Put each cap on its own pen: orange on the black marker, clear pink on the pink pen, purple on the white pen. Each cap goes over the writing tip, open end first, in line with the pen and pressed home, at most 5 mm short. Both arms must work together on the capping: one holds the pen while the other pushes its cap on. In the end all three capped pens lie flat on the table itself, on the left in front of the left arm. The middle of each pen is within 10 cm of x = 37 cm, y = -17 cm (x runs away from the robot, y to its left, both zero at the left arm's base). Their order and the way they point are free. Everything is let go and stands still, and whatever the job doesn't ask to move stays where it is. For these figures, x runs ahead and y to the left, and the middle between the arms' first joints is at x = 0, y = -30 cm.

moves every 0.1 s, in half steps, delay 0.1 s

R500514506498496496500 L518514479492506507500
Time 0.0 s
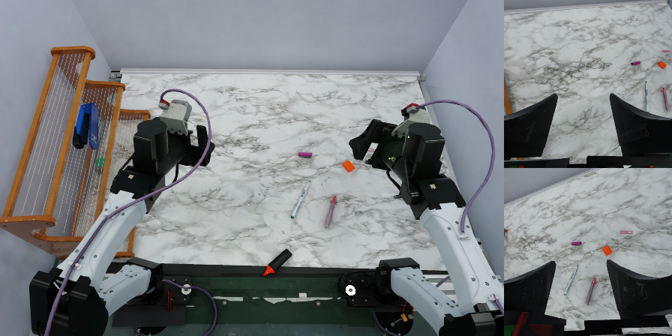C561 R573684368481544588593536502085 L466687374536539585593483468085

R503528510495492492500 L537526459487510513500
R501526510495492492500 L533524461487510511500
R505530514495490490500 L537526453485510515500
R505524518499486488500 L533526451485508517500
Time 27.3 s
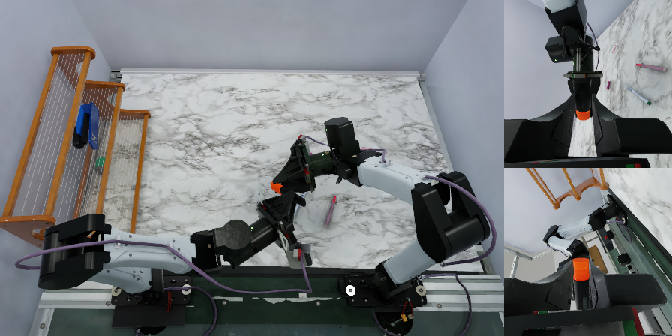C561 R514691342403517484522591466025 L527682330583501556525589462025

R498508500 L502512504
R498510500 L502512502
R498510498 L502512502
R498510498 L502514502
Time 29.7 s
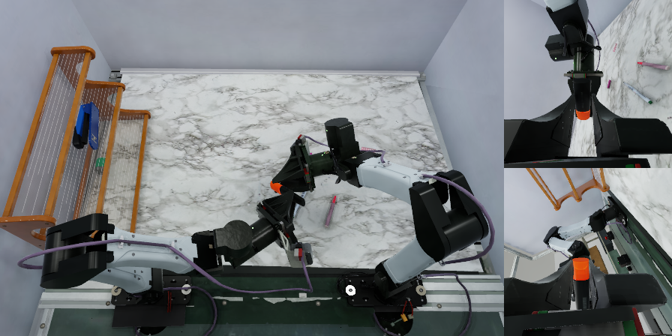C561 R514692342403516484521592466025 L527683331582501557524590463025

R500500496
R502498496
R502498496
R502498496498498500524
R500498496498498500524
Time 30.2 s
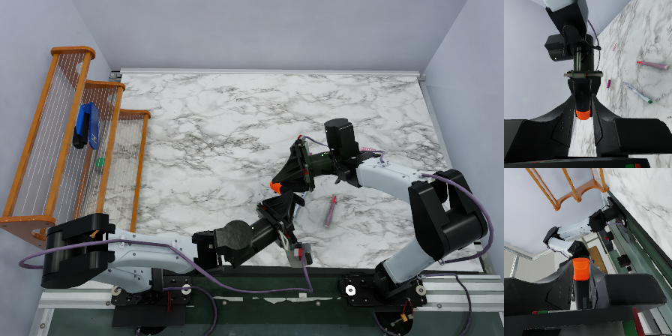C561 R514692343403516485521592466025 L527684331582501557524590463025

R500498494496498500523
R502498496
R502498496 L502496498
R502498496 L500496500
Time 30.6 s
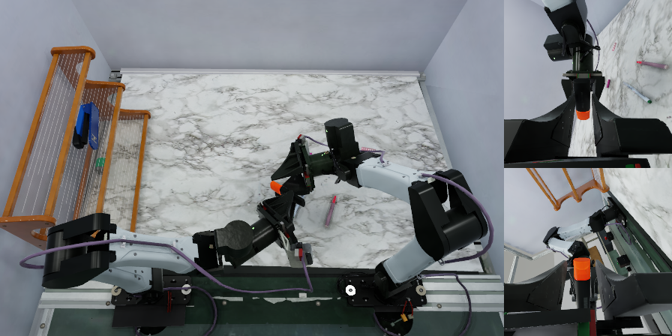C561 R514692343403516485521592466048 L527684331582501557524590463025

R502498494 L500496500
R525502512500496498500
R548504531502494498500
R548502531502494498500 L500496498
R545502535514486495500 L491506511494502506490
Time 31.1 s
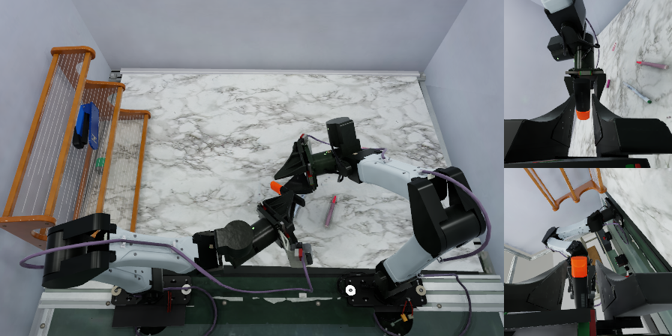C561 R518694348403518486522592468048 L527684331582501557524590463025

R538508521521474492500 L482514521489502515490
R532514524529466488500 L467526537482504527490
R535520517533464486500 L459532539476508534490
R541524509535464483500 L461536539473510538490
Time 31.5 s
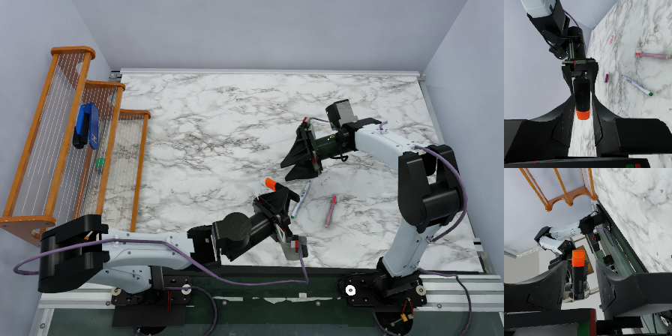C561 R522697356405525479528595485048 L522688337581512557517589458025

R538524503535464481500 L464540535469514542490
R538522505537464479500 L466548531467516545490
R537522509537464479500 L462552527465516547490
R537522513539464479500 L460550525467518547490
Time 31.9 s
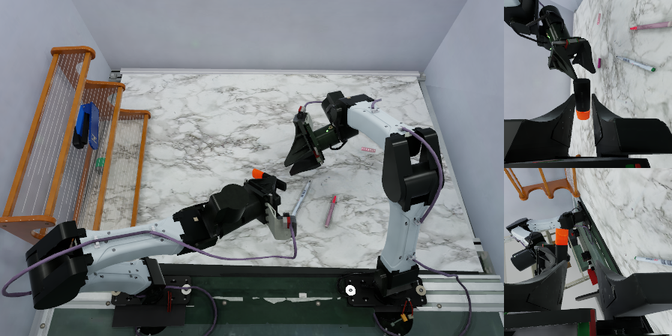C561 R525702361412537471535593511048 L516693346578533553502584445025

R537522517536464477500 L460550523467518547490
R538522519536464477500 L460554525467520549490
R538522521536464477500 L458562525468520551490
R538524519536464477500 L456560523467522549490
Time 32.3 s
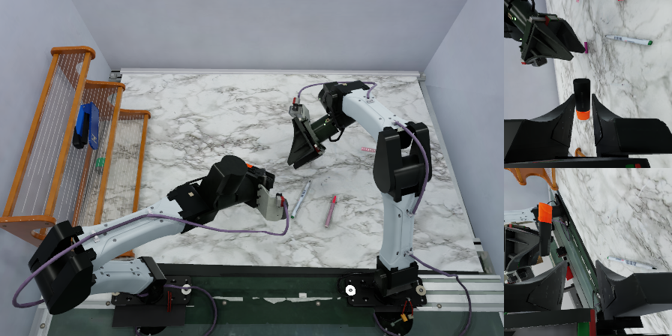C561 R528707367420551468539584537048 L509699354571555545486573433025

R538524519536464477500 L453554521467522549490
R538524521536464477500 L451550522467522547490
R536524523536464477500 L451548520467522547490
R534522524538464477500 L449550518467520547490
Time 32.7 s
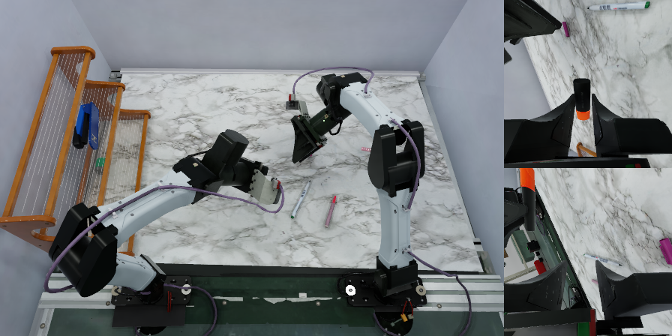C561 R533712373430564470538570560048 L502706362559573533471558424025

R532522524538464475500 L447550516465520547490
R530522524538464477500 L445550516465520545490
R528524532540464477500 L441548516463520545490
R529526536542464477500 L439550515463520545490
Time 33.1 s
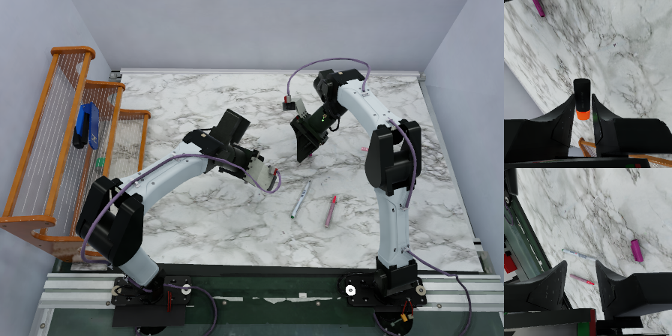C561 R536717378440576473534554577048 L496713370544587521459540418025

R527528540544462477500 L437552513461520545490
R525526542545462479500 L435558511461518547490
R525524538541464479500 L432558509463516547490
R522518524531472482500 L442546496469516538490
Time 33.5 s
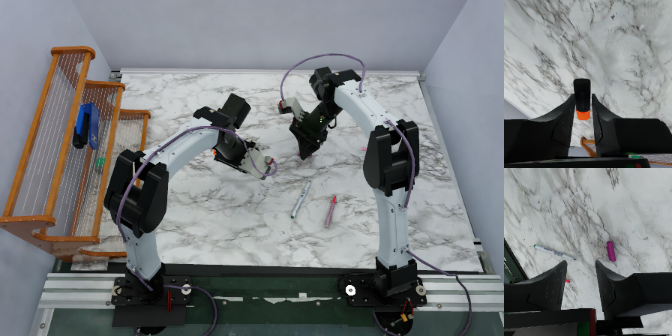C561 R539721385450585483524532592048 L489722378529596506450520416025

R523516516525476484500 L449540488474514530490
R521508510523478484500 L458534481480512524490
R517502511523480486500 L465530485483512519490
R515492509521482488500 L471530486485510517490
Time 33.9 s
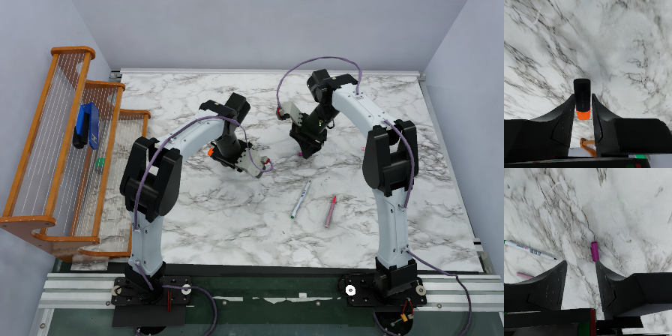C561 R542727389457589488516521596048 L485729379520598498447509416025

R510482505517486491500 L475520488487510513490
R511474507520486493500 L479514488489508511490
R511472507520486493500 L483510487491508509490
R510472505519486491500 L485512487491508509490
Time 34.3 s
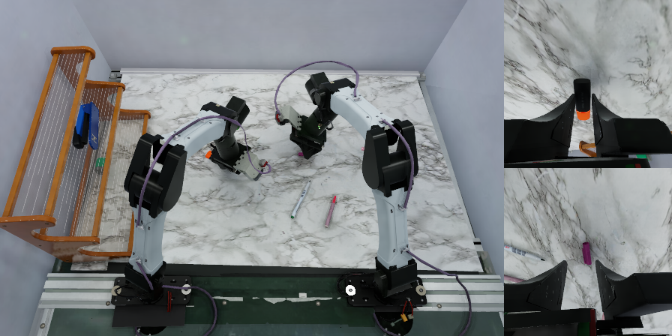C561 R543731391460591491511514598048 L483733380517598496446506416025

R511472507521486490500 L485516487490508507490
R509472507521486490500 L485520487490508507490
R510470505520488493500 L485520485490508507490
R506466504516490495500 L485516481490508507490
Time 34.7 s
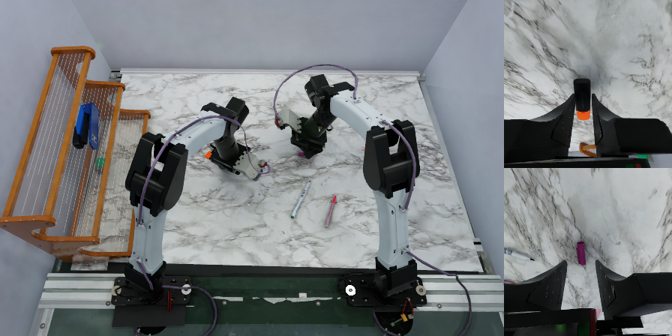C561 R544732393463593496505506600048 L483735381517599496446506416025

R506462500510494495500 L484514477491508509490
R504462496508496495500 L484512473489508509490
R503462492506498496500 L482510473489508509490
R503460492504498498500 L484510473487508509490
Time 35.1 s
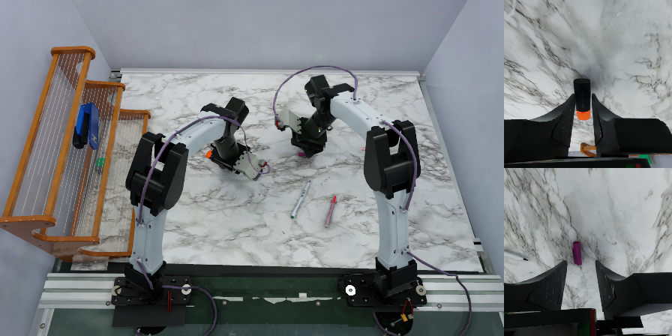C561 R544733394464593498504503600048 L483735381517598497446507416025

R503460490 L484510473487508509490
R503460488 L482510471487508509490
R503460488 L484508473489508509490
R503460488 L484508473489508509490
R503460488 L484508473489508509490
R503462488 L484508473489508509490
R503464488 L484508471487508509490
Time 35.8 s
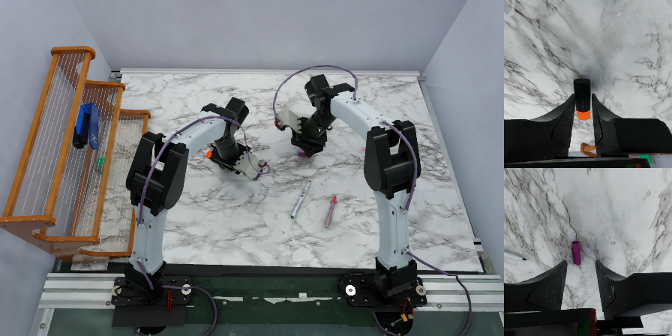C561 R544731394464593499503502600048 L483735381517599497446507416025

R503474490 L484508471487508509490
R503488490 L484508471487508509490
R503494490 L484508473489508509490
R503494490 L484508473489508509490
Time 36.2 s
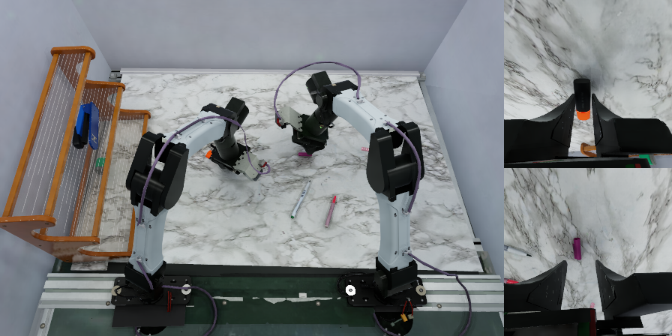C561 R544728394464593500503501600048 L483735381517599497445507416025

R501494492 L484506473488506507490
R502494494 L484506473488506507490
R502494494 L486506473488504507490
R502494496 L486506473488504507490
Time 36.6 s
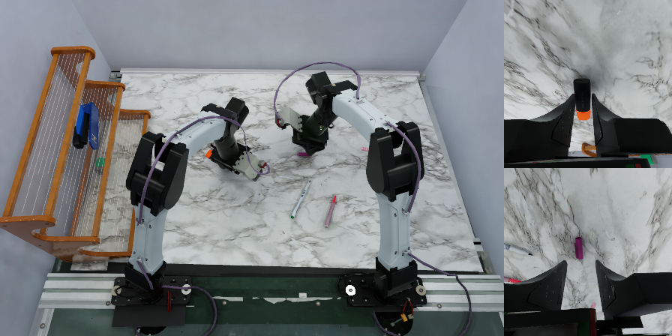C561 R544728393464593499503502600048 L483735381517599497445507417025

R500494496 L486506473488504507490
R500494496 L486506473488504507490
R500494496 L486506473488504507490
R502494496 L484508473488504507490
R502494498 L486506475488504507490
R502494498 L488506479490504507490
R500494498 L491504485492502505490
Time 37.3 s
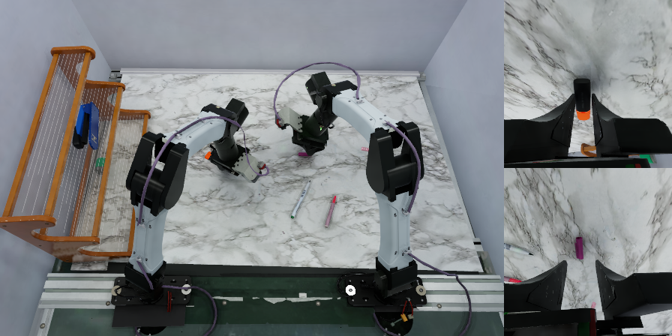C561 R544728393465594499503502600048 L482736380515599495444504417025

R500494498 L493504488494502504490
R500494498 L493502488494502504490
R500494498 L493502488494502504490
R500494498 L493500490494502504521
R502494498 L493500490494502502521
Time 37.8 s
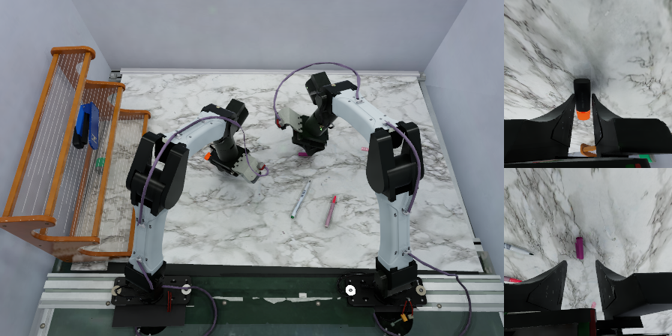C561 R544728393465594499503502600048 L482736379515599494444503417025

R500494500 L495480490496502502521
R500494500 L495460492
R500494500 L497418492
R500494500 L502376496500500500500
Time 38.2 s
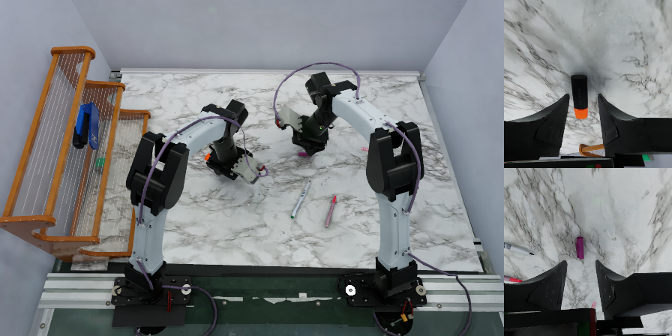C561 R545728393465594499503502600048 L481734378513599491444500417045

R500494500 L521376490503486492500
R500494500 L536394475505470484500
R500494500 L549426458503458480500
R500494500 L563444457502452474500
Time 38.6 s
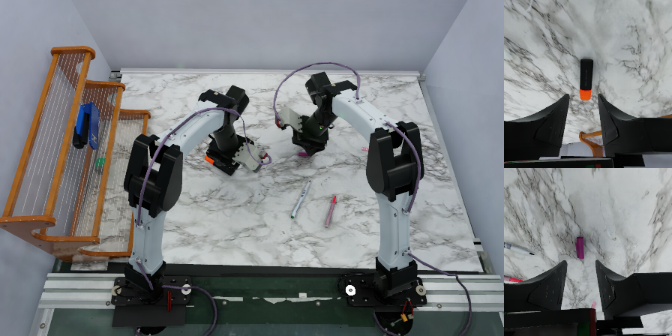C561 R545728393465594499503502600048 L484722379517598496451505413045

R500494500 L573464457504448470500
R500494500 L575476462504446468500
R500496502 L578478472507442465500
L583474480511442463500
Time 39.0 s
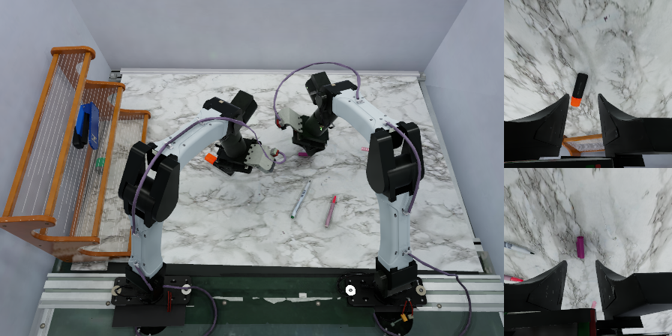C561 R545728392465594499503502600048 L491722372525597500472507404045

L587472482513442461500
L587472484513442459500
L589472487513442459500
L588472492515442459500
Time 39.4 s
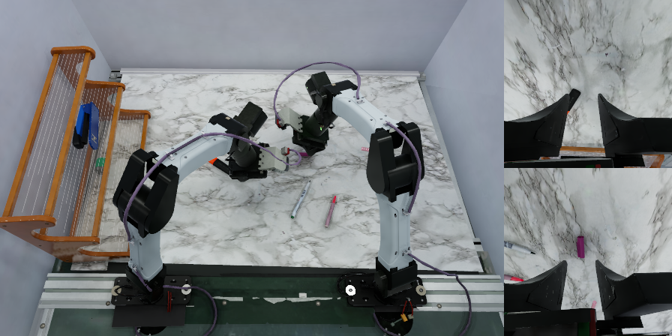C561 R545728392465594499503502600048 L500723367534593510497512401045

L586472496515442461500
L584472496517440461500
L584468500517440461500
L584468500517438461500
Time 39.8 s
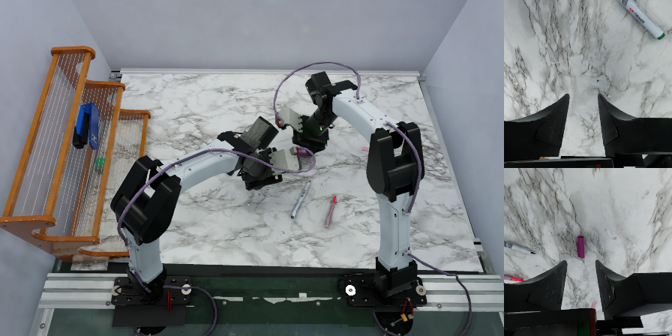C561 R545728392465594499503502600048 L509726363540589522522514403045

L584464502519438458500
L582464502519438458500
L582464500519438456500
L582460502519436456500
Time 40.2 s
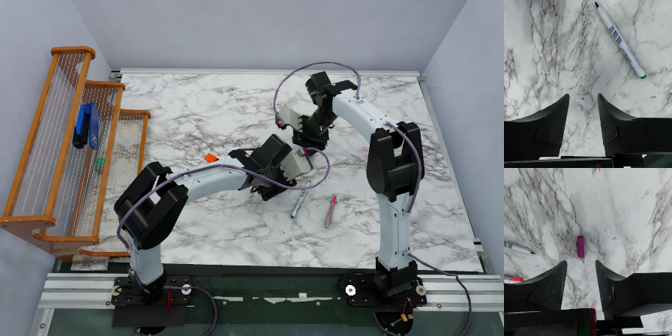C561 R545728392465594499503502600048 L519728359541584535546514412045

L582462502519436456500
L580468502517436457500
L572476501515438459500
L562488501513444465500
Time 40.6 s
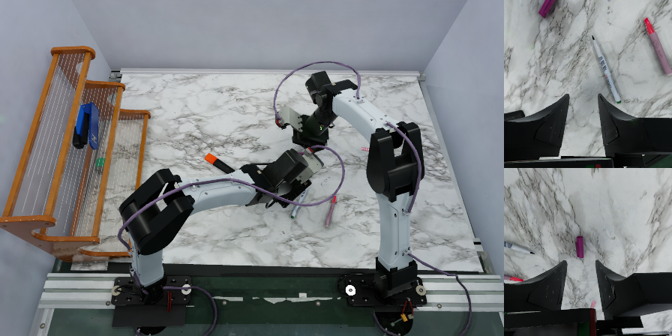C561 R544727393465594499503502600048 L529726357542575551568511427045

L550492504512450469500
L539488509510462475500
L535482511510468477500
L535478513510472477500
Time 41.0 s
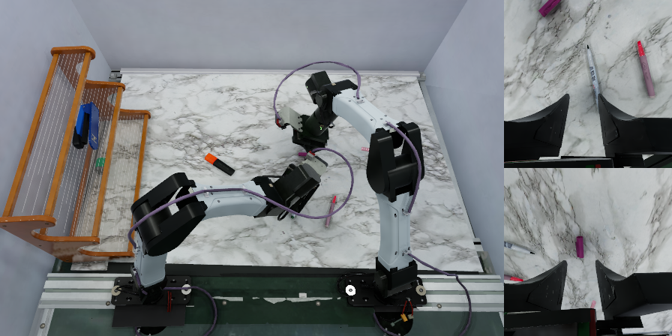C561 R544727393465594499503502600048 L532729355537572559580508440045

L539476509510474477500
L543476507510476477500
L545472507510476477500
L547468509512476477500
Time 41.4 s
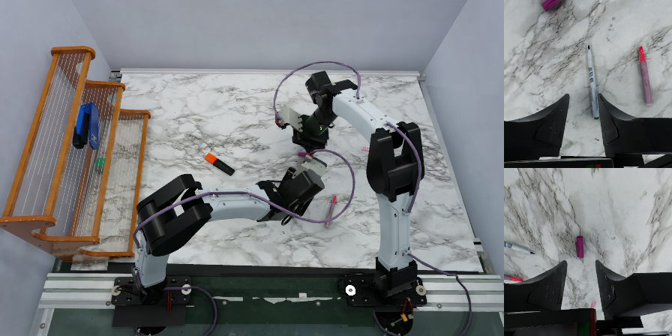C561 R544727393465594499503502600048 L534731354534570563585506447045

L545464513512478477500
L539464513510484479500
L533464516511488481500
L531462518511490483500
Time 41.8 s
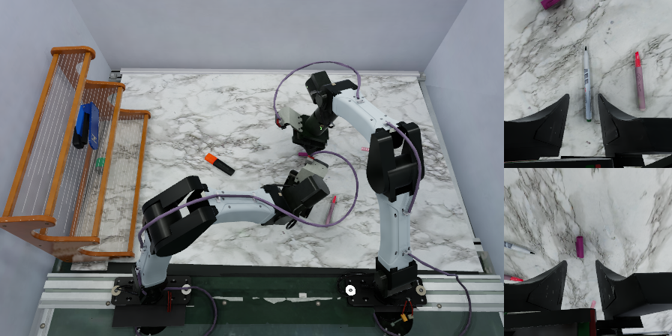C561 R544727393465594499503502600048 L535731353532569565588505452045

L531464516511492483500
L531464516509492485500
L531466514509494485500
L531466514509494485500
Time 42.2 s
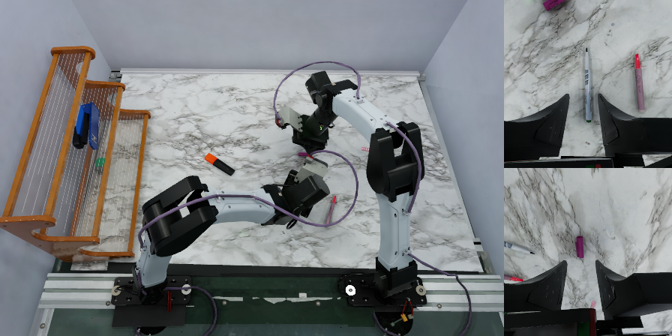C561 R544727393465594499503502600048 L536730354532568566588504453045

L527468514509494485500
L527468512509494485500
L527468512509494485500
L527468512509494485500
L527468512509494487500
L527468512509494485500
L525470512507494487500
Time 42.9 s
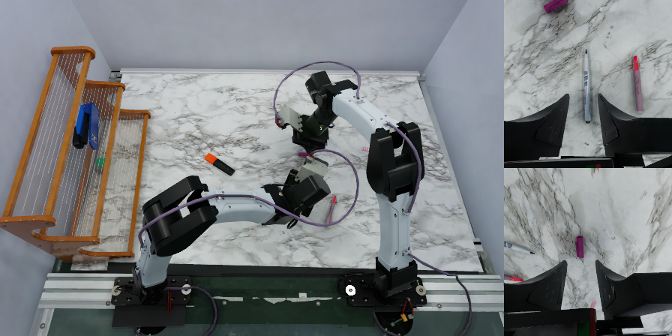C561 R544727393465594499503502600048 L536729354532567567588503453045

L523474510507496489500
L523474508507496489500
L521476508507496489500
L521476508505496490500
L521476508505496490500
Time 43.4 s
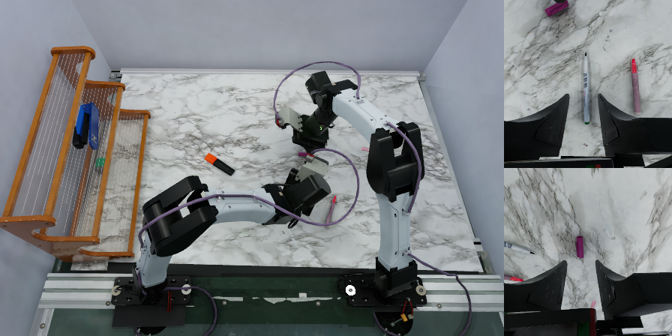C561 R544727393465594499503502600048 L537729354533566567589503454045

L521478507505496492500
L521478507505496492500
L521476507505496492500
L519478507505498492500
L519480507505498492500
L519480507505498492500
R494514498500498500500 L512496503506498494500
R490528497500494500500 L506508500506498494500
R490530497 L506510498506498494500
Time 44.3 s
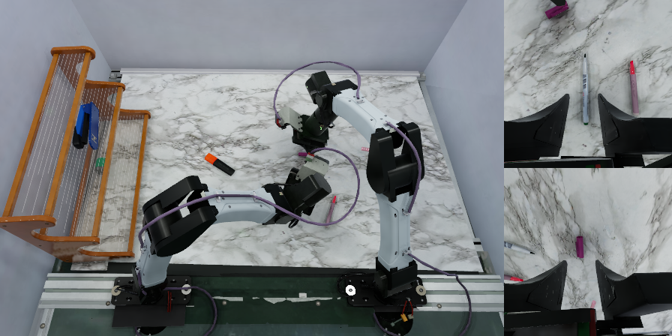C561 R544727393465594500503501600048 L538728355534565568589501454045

R490540495 L502522496504498496500
R491548491 L504524498504498496500
R493556486496496498500 L504524500504498496500
R493556482494496496500 L504522500504498496500
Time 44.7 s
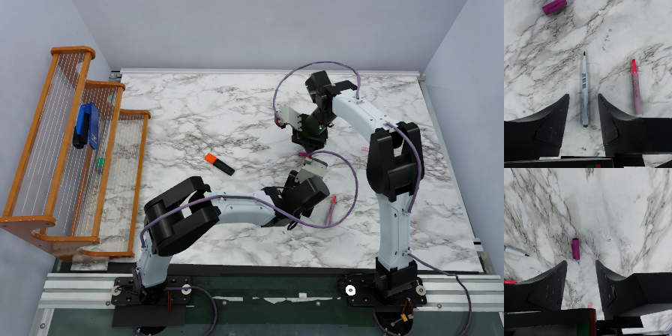C561 R544729394464593502502499600048 L537732354534565568589501454045

R493554482494496496500 L506518500504498496500
R493552484494496496500 L508514501506498494500
R495552484494496496500 L506516502504498496500
R499554484494498496500 L506518500504498496500
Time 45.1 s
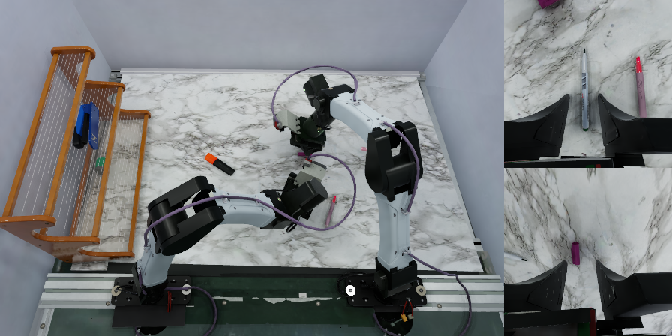C561 R543732395464593502501498600048 L537735354534565568589501454045

R499548482494498496500 L504514500
R499542482494498496500 L500514498
R499536484494498498500 L498514496
R499534482494498498500 L496514496
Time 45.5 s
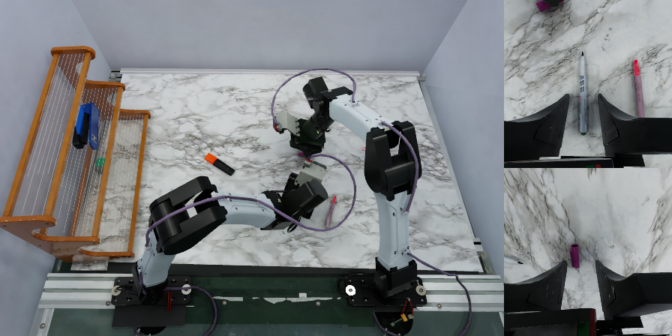C561 R543733395464593502501498600048 L538735355536563569589500454045

R499534482492498499500 L496514494
R499534480492498497500 L496514494
R499534480492498497500 L496514494
R499532480492498497500 L496514494
R499532480492498499500 L496514494
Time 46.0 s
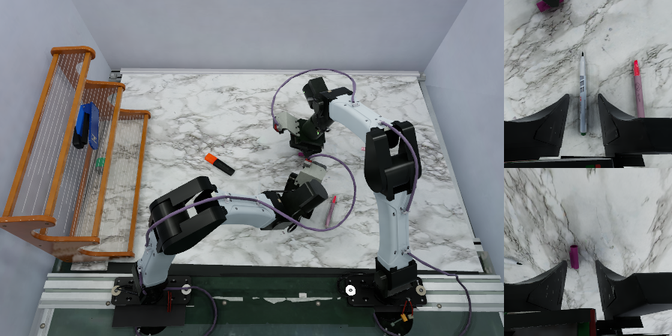C561 R543734395464593502501498600048 L538735355536563569589500455045

R499532480492498499500 L496514494
R499532480492498497500 L496514494
R499532480492498497500 L496514494
R499532480492498499500 L494514494
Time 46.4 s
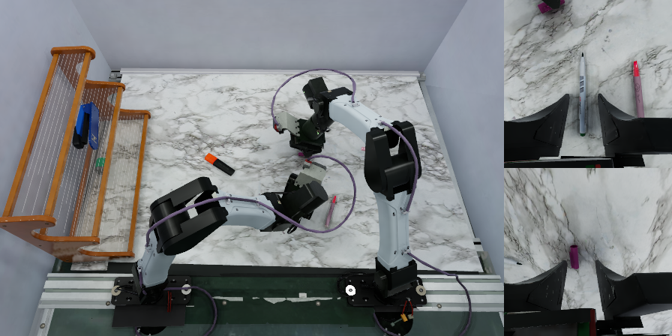C561 R543734395464593502501498600048 L538735355535562570589500455045

R499532480492498499500 L494514494
R499530480494498498500 L494514494
R499532480492498499500 L494514494
R499532480492498499500 L494514494
R499530482492498499500 L494514494
R499530482494498498500 L494514494
R499530480492498499500 L494514494
R499530482492498499500 L494514494
R499530480492498499500 L494514494
R499530480492498499500 L494514494
R499530480492498499500 L494512494
R499530480492498497500 L494512494
R499536482492498499500 L494514494
R499540482494498498500 L494514494
R499538482494498498500 L494514494
